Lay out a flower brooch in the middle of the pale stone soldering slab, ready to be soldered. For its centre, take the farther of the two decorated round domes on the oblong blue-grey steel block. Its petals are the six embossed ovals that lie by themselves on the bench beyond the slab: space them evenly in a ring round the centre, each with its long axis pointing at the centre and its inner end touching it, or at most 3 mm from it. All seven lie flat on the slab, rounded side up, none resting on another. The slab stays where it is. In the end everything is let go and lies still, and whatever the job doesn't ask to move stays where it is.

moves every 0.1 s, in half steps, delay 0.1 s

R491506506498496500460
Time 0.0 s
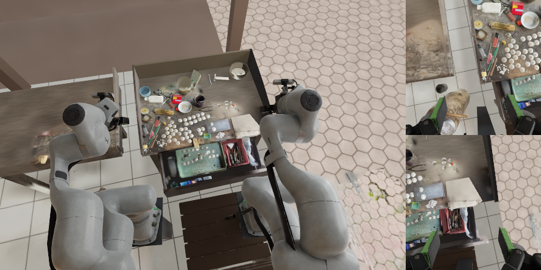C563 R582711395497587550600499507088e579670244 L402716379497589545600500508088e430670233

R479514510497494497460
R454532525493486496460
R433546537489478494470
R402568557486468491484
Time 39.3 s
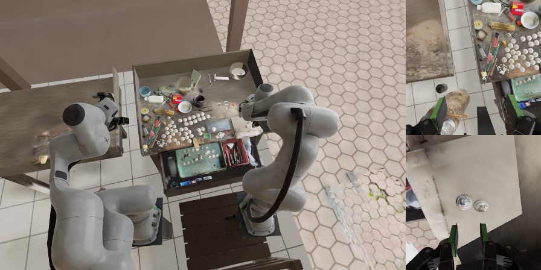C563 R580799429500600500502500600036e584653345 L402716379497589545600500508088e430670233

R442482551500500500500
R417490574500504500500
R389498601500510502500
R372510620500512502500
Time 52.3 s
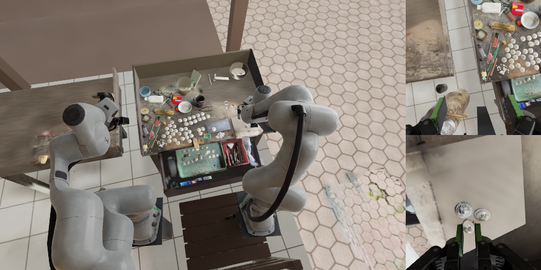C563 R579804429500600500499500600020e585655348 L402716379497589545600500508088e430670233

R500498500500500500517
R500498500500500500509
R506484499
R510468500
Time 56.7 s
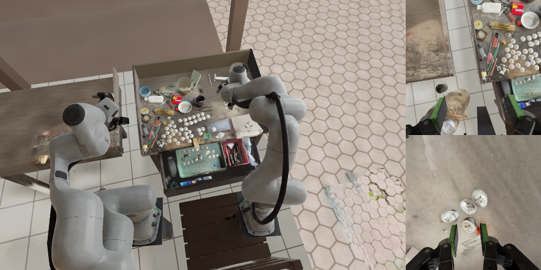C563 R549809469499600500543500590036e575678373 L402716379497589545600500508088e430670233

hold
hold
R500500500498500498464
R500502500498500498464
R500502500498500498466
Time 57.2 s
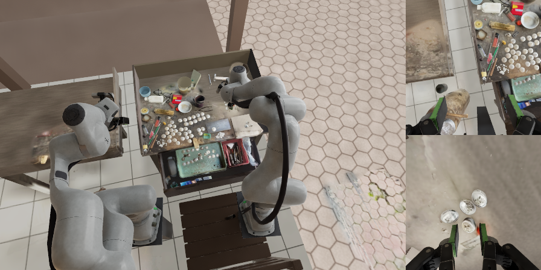C563 R549809469499600500543500590027e575678373 L402716379497589545600500508088e430670233

R500502498498500498481
R502502498498500500481
R503500497498500500481
R503476497
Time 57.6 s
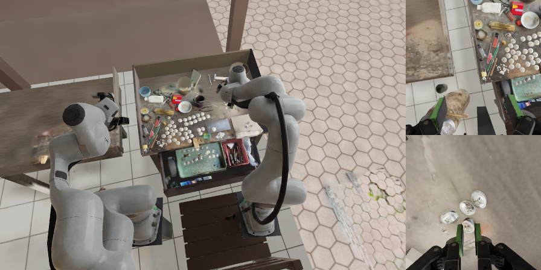C563 R549809469500600500543500590019e574678373 L402716379497589545600500508088e430670233

R502450498
R500432498
R499418494
R504426472500506502490
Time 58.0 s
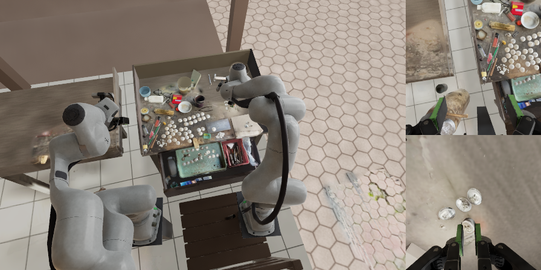C563 R550805471501600500543499590019e574677372 L402716379497589545600500508088e430670233

R512438455500510502490
R531460412499522504490
R551474376497534505490
R570480341499544506490
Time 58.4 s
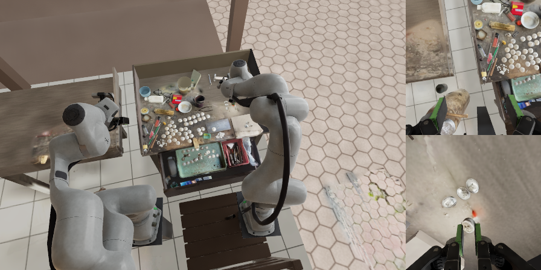C563 R552799468503600500549499587019e575672368 L402716379497589545600500508088e430670233

R583480319501552506490
R588476306503556505490
R589474300503558505490
R580472315503554505490
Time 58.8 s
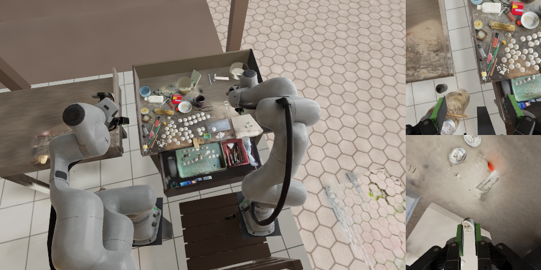C563 R565800447502600498569500572019e578661357 L402716379497589545600500508088e430670233

R571472331503548503490
R553478368505538503490
R536484399505528503490
R518494434505518503490
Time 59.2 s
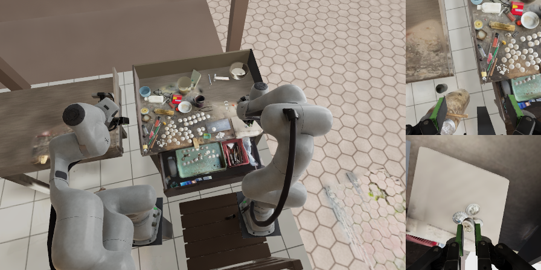C563 R575799427502600498583500556019e579653345 L402716379497589545600500508088e430670233

R507502458505512503490
R501510474505508503490
R502514480503506503490
R503514484503504503490
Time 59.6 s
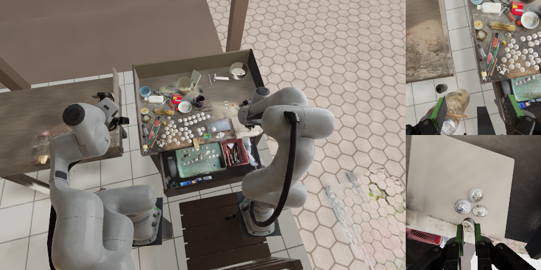C563 R577800422502600498586499552019e579651342 L402716379497589545600500508088e430670233

R503516486
R502512490
R500510490
R502506490
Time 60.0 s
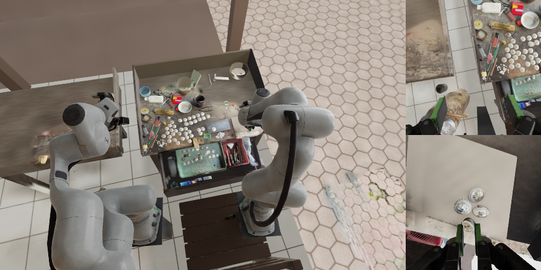C563 R577802421501600498586500551019e579652343 L402716379497589545600500508088e430670233

R502504490
R502502490
R502502490
R502502490
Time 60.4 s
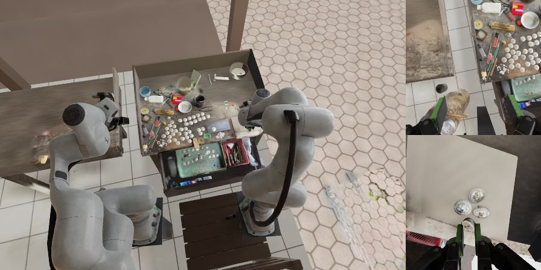C563 R577802421501600499586500551019e579652343 L402716379497589545600500508088e430670233

R502500492
R501498494
R501494496
R500494498
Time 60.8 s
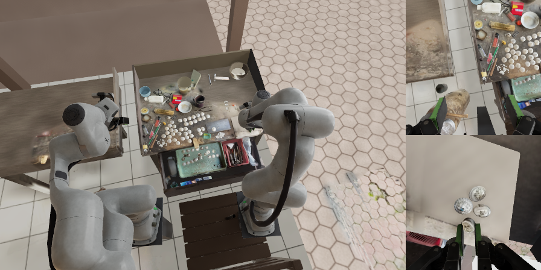C563 R577803420501600500586499551019e579652343 L402716379497589545600500508088e430670233

R500494500
R498494500
R498494500
R498494500
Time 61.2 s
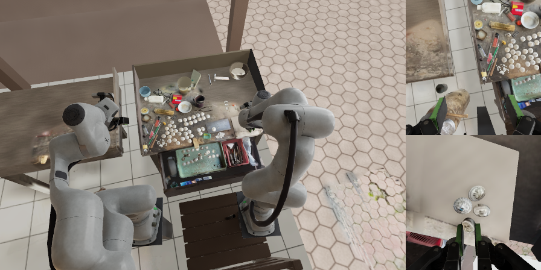C563 R577803420500600500587500550019e579652343 L402716379497589545600500508088e430670233

R498494500
R498494498
R498496498
R499496496
R499498496
hold
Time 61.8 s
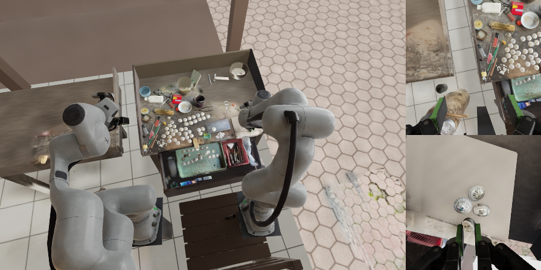C563 R577802420500600500587499550019e579651343 L402716379497589545600500508088e430670233

hold
hold
hold
hold
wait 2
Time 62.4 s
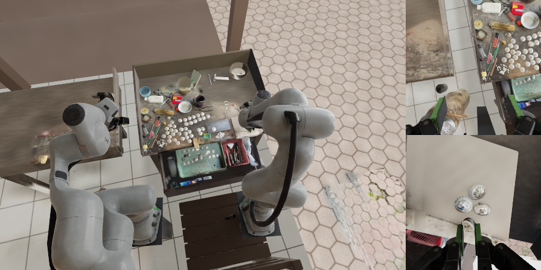C563 R577802420500600500587500550019e579651342 L402716379497589545600500508088e430670233

hold
R498502502e501502504
R497508505e502506511
R496510507e501506513
R496510507e501508513
R498510508
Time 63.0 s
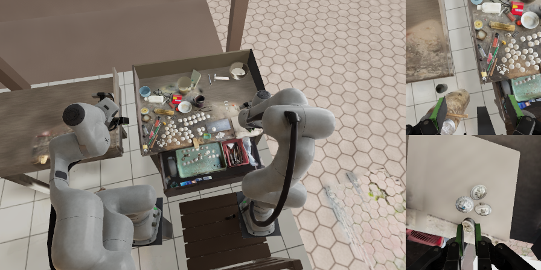C563 R577802420500600500586500551019e579651342 L402716379497589545600500508088e430670233

R498510508
R498510508
R498510508
R498510508
R498510508
R498510508
R498510508
R498508508
R499506506
R499502504
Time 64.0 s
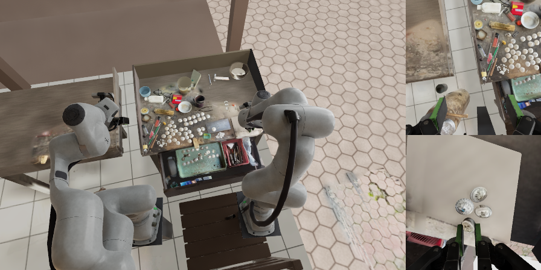C563 R576803420500600499586500550019e579652343 L402716379497589545600500508088e430670233

hold
hold
hold
hold
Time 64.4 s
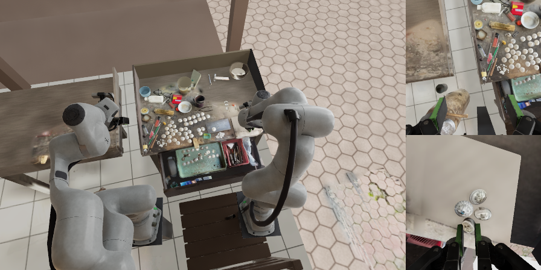C563 R576804421500600500586500550019e579652344 L402716379497589545600500508088e430670233

hold
hold
hold
hold
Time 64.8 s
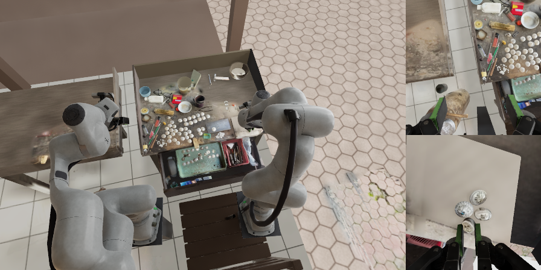C563 R576804421500600500586500550019e579652344 L402716379497589545600500508088e430670233

hold
R502498498500502500517
R502498498500502500517
R502498498500500500517
R502498498500500500509
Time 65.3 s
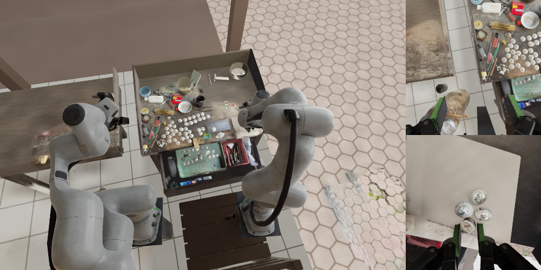C563 R576804421500600500587500550031e579652344 L402716379497589545600500508088e430670233

R504484493
R506470489
R509458486
R510448480
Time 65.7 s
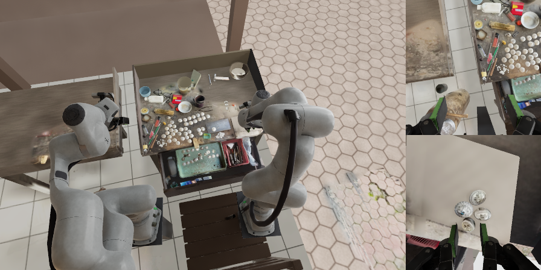C563 R576803421500600500587500550036e579652343 L402716379497589545600500508088e430670233

R500452490498508502500
R485460503498516502500
R452472541497534503500
R423484574497550503500
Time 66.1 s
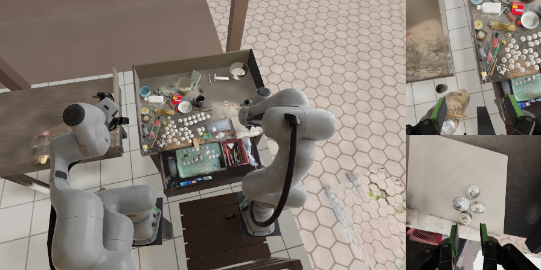C563 R577798422502600501589498546036e578650340 L402716379497589545600500508088e430670233

R392490612497566503500
R375502637497574505500
R372516653495580505500
R376526660495582505500
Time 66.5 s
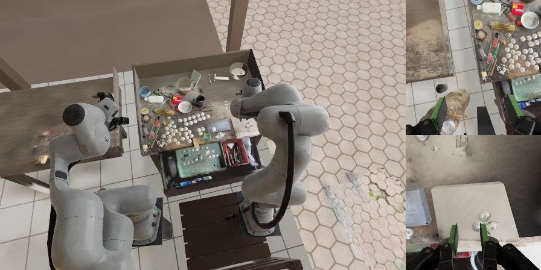C563 R562793436502600503599498514036e574653345 L402716379497589545600500508088e430670233

R393530649493574505500
R406530635493568505500
R429536605493552505500
R447540579495538505500
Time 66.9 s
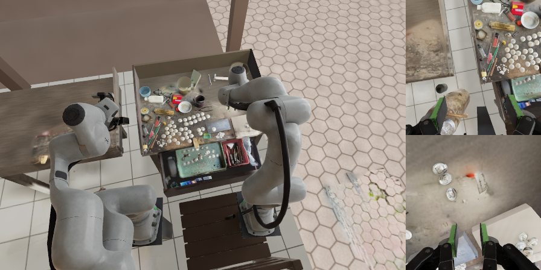C563 R546794456502600502597498476036e568662358 L402716379497589545600500508088e430670233

R467552548494524507500
R480558524494514507500
R487556512494508507500
R488548508495504505500
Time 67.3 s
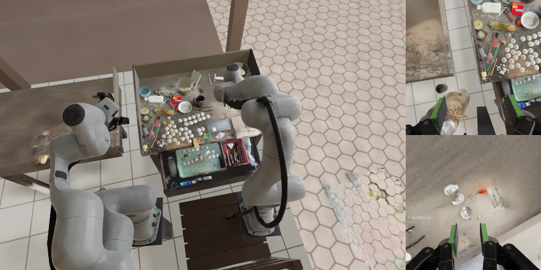C563 R542800463503600501594498465036e565670366 L402716379497589545600500508088e430670233

R488534508497504505500
R486522509497504505500
R486514509499504506500
R486510509499502506500
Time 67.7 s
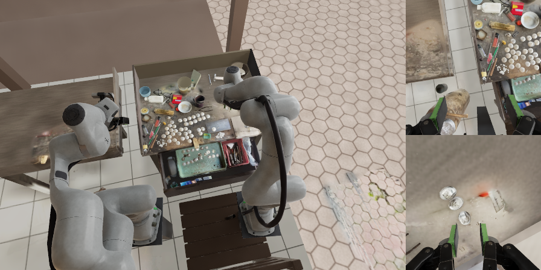C563 R542804463503600500593498464036e565672368 L402716379497589545600500508088e430670233

R488510508499502506500
R489510506497502505500
R491510506
R493510505
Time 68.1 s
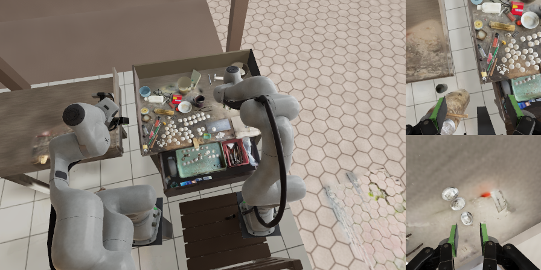C563 R541804464501600500593499463036e565672368 L402716379497589545600500508088e430670233

R496506501
R500502500
hold
R503496497
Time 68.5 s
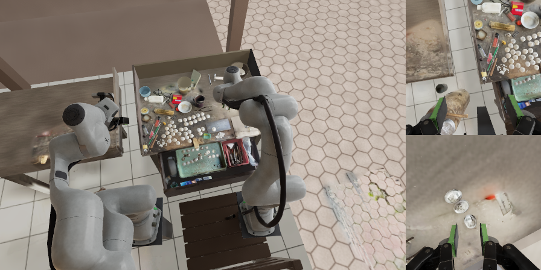C563 R540806464500600500593500463036e564674369 L402716379497589545600500508088e430670233

R501496496
R501496496
R501496496
R501496496
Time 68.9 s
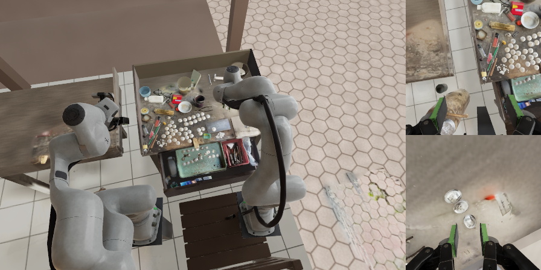C563 R541805464500600499593500463036e564674369 L402716379497589545600500508088e430670233

R500496498
R500496498
R500496498
R500504498e502500500
R500520498500494500500e501508506
R503528497500492500500e502512509
R502528498502494500500e502512509
R502524498
R502518502
